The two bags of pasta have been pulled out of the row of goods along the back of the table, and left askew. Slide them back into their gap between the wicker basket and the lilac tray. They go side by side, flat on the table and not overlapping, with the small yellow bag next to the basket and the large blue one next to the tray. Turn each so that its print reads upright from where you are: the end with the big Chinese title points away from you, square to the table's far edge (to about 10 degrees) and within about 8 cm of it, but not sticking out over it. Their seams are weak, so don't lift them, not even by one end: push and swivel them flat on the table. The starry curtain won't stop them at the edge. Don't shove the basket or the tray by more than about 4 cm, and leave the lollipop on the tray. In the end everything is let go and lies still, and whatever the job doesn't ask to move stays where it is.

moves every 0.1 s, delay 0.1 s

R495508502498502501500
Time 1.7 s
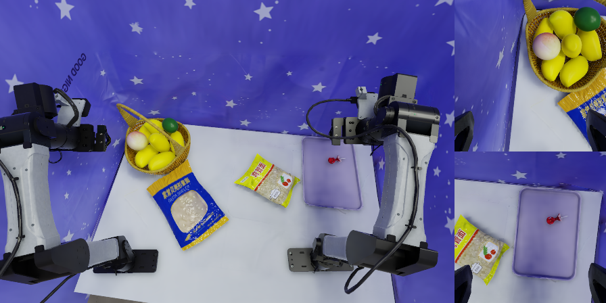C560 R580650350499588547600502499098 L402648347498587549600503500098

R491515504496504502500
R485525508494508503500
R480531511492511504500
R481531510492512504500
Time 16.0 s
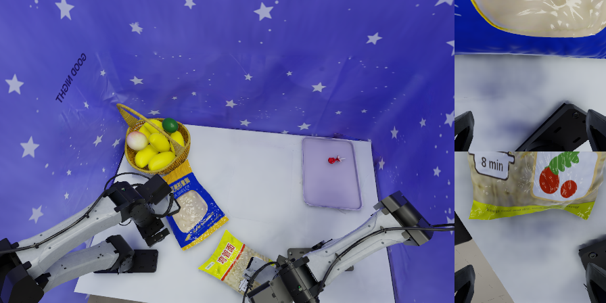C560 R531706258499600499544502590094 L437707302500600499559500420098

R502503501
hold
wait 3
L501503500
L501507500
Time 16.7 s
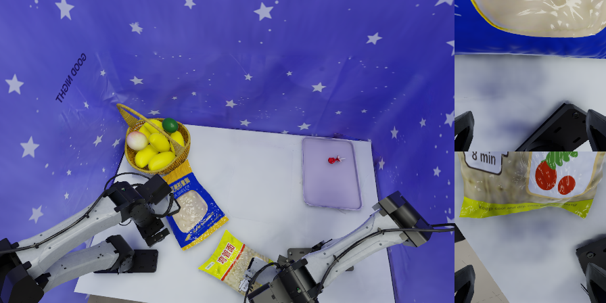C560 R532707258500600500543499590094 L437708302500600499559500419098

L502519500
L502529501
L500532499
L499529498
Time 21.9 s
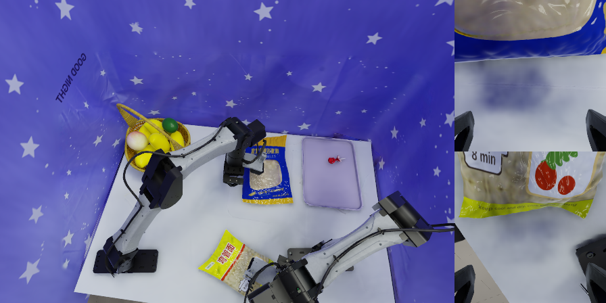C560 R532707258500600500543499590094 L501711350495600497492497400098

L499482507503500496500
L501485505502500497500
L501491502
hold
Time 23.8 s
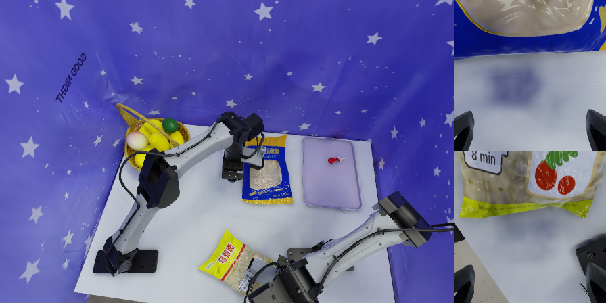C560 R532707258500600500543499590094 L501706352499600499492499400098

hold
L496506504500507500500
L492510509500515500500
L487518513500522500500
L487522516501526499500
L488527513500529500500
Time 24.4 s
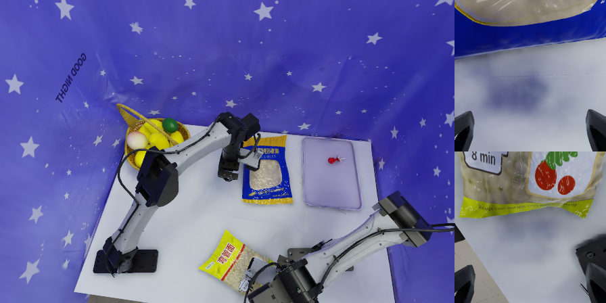C560 R532707258500600500543499590094 L498711355498600499481498402098

L490527511500530500500
L497524507500524500500
L500524503500519501500
L507520501499512501500
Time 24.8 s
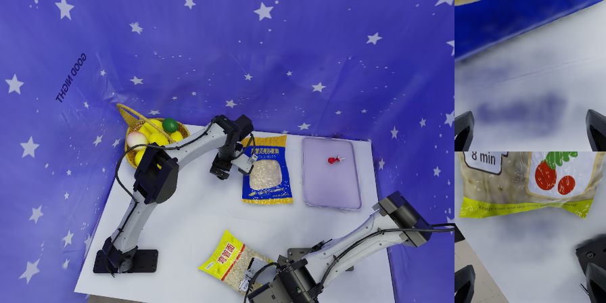C560 R532707258500600500543499590094 L495718359499600500458499409098

L510519499498507502500
L518515499499505501500
L526508501500503500500
L531503499501503499500
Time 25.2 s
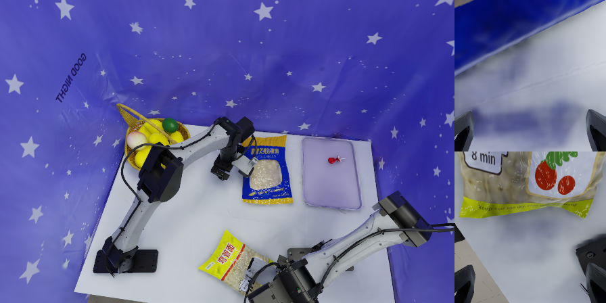C560 R532707258500600500543499590094 L497722360498600499453498412098

L535504497
L531506496
L528506497
L526507496
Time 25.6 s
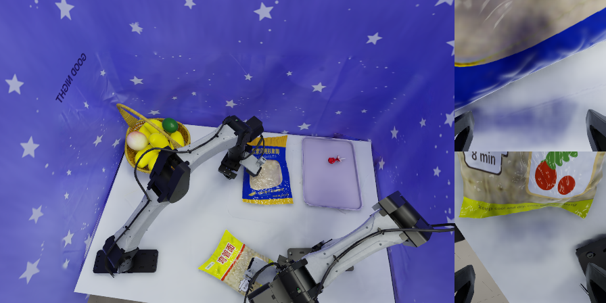C560 R532707258500600500543499590094 L503721360498600499453498412098

L526508495
L516508493
L507509493
L497506492499503500500
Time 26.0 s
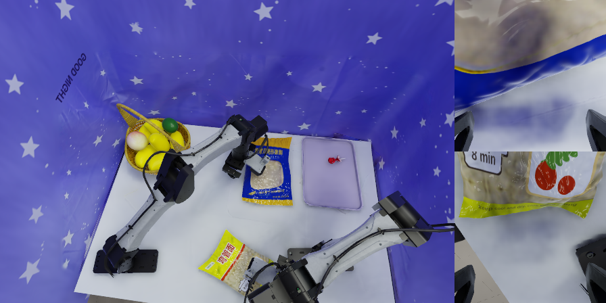C560 R532707258500600500543499590094 L506721361498600500453499412098

L488501492499503500500
L487484493499503499500
L489465495500503498500
L493447502502502496500
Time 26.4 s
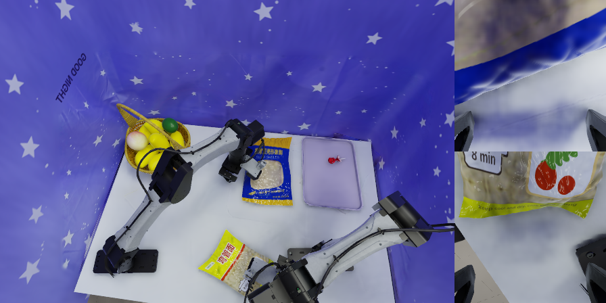C560 R532707258500600500543499590094 L502723358495600497452495412098

L494440505503502496500
L502454508505502494500
L506471508505502494500
L506484504504502496500
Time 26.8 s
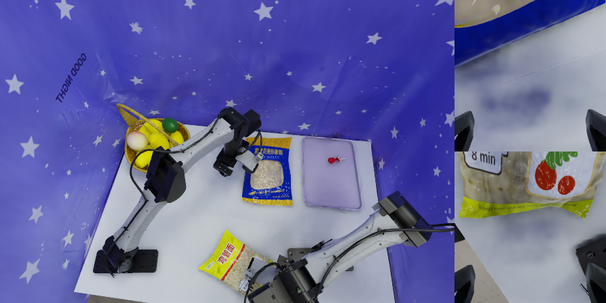C560 R532707258500600500543499590094 L499710358495600497452495412098

L506488504503502497500
L505488504503502497500
L506488504503502497500
L504491502502501498500
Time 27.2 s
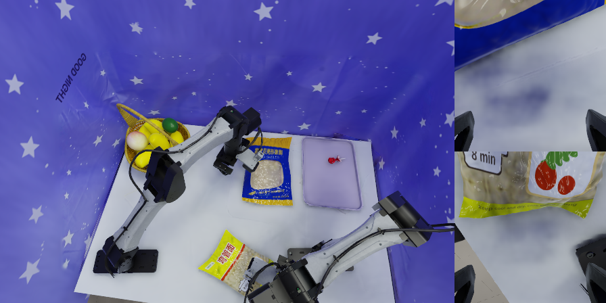C560 R532707258500600500543499590094 L500708359497600498451497413098

L503494501
L501497500
L501497500
L501497499
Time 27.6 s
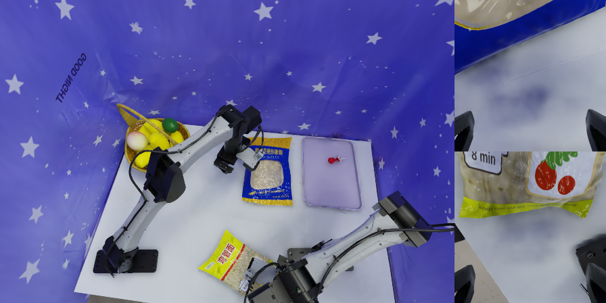C560 R532707258500600500543499590094 L500707359498600499451498413098

L501498500
hold
hold
R499505499 L497497489501497500500
R498509498 L493495479501494500500
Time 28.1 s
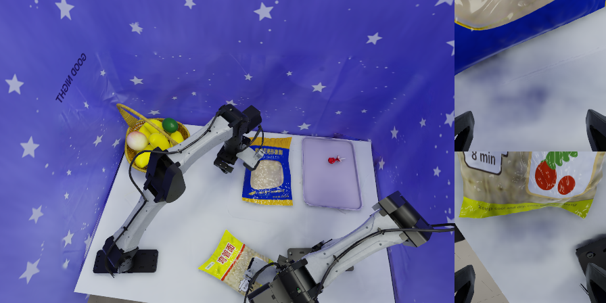C560 R532707258500600500543499590094 L500707359498600499451499413098

R498518497500499499493 L486492467502490500500
R498525498500499499493 L485491459503488500500
R499527499 L484493458502487502500
R499522500 L480495460502485503500
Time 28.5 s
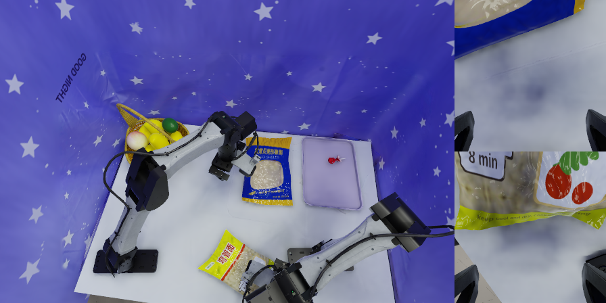C560 R531714258500600500543500590087 L496702350501600502457502410098

R497518501 L477498463503483503500
R496516502 L475499462503482503500
R497511502 L482500474503486503500
R496507504 L481500476503485502500
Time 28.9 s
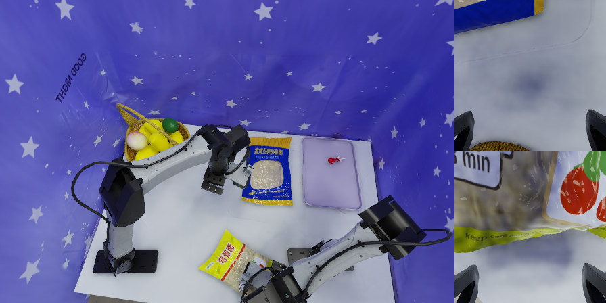C560 R530720257501600501543499590087 L489698338501600505469505405098

R493505504 L476501474503483502500
R492505505 L470499468503481503500
R494503504 L480499478503486502500
R490502505 L478499481504485502500
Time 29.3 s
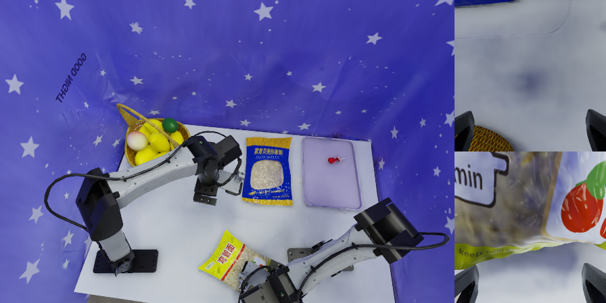C560 R528721258501600501543499590087 L483694329502600508482508402098

R486501506 L471502479504483503500
R482500506 L467500476504481503500
R476497502499503502500 L464495480505480501500
R469494499498508503500 L460495482505479501500
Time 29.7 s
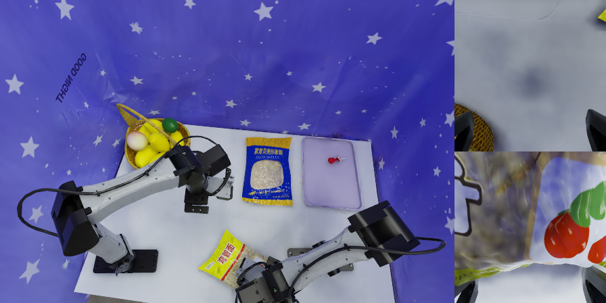C560 R527723261505600502544496590087 L475691322503599512497512401098

R466493497498511505500 L461498484504480502500
R463493499499515505500 L460498489504480502500
R461493501500519506500 L458499493504479502500
R460493502500520506500 L458500495504480502500
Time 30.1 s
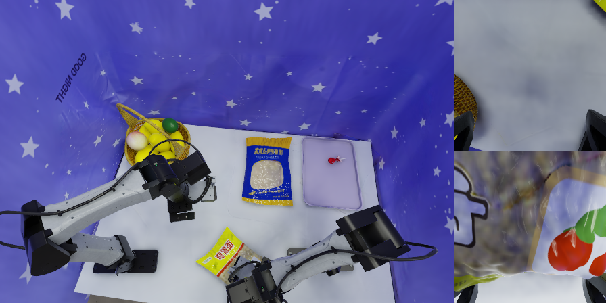C560 R522723260506600500552496586087 L464686317504598517514516402098

R461494505501520506500 L456499501504480502500
R461494507501521506500 L454499504504480502500
R461494509501521505500 L453500505503480502500
R461495512502521505500 L454500508503481502500
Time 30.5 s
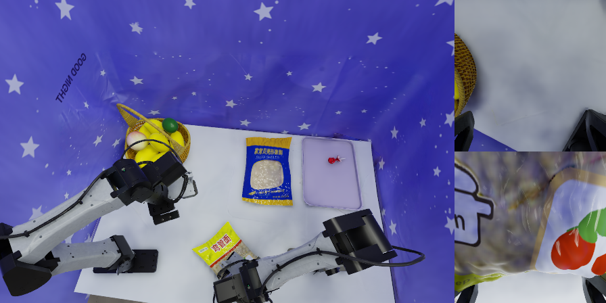C560 R514723261506600499566497575087 L451681316505597523533520408098

R461495514502521505500 L454500510502483502500
R463495516502520505500 L454500511501484502500
R470495514503515505500 L468505507500491504500
R471496516503515504500 L470505508499493503500
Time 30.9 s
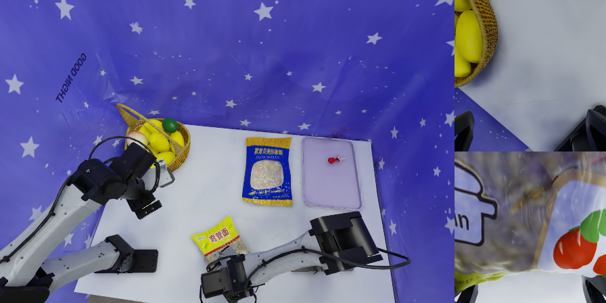C560 R507723263505600498579498562087 L437677320503595530553524418098

R470496519503516504500 L466505512498492502500
R466496522503518504500 L460502515499490501500
R473496519504514504500 L475503510498495501500
R473496523504515503500 L478501513499497499500
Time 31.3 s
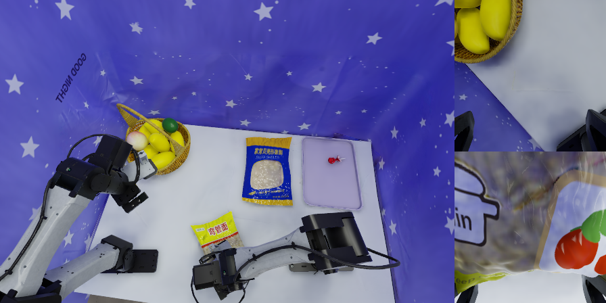C560 R501723266504600497586498551087 L425676324499595531563525427098

R470496528504517503500 L474497518501495498500
R471496528504515503500 L476497518501495498500
R472497532504516503500 L481498517500498498500
R472497535504517502500 L484499516500498498500
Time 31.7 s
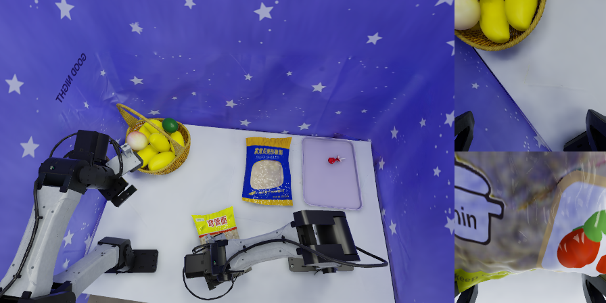C560 R495723270503600496592499538087 L417673327499594534570525433098

R471497542505518502500 L489501514
R472498545505517502500 L495503509
R476498548505515501500 L499504507
R479498549505514501500 L499504506
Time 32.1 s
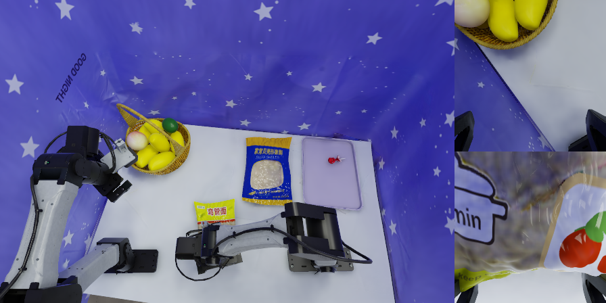C560 R488722279501600495597500523087 L414673330499594534571524434098

R482498550505512501500 L498504506
R484498551506510501500 L498504506
R486499552506507500500 L498503504
R488499553506504500500 L499502503
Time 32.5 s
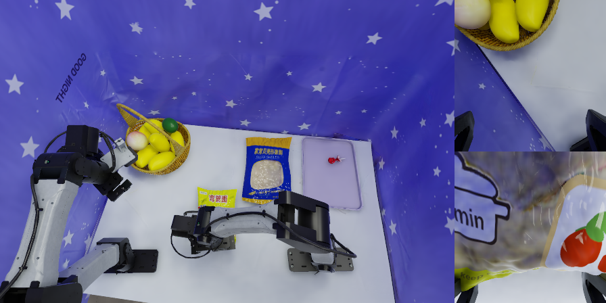C560 R484722291500600495599500510087 L414673331500594534571524434098

R490499554505502500500
R491499554506501500500
R492500555506501500500
R492500554506500500500
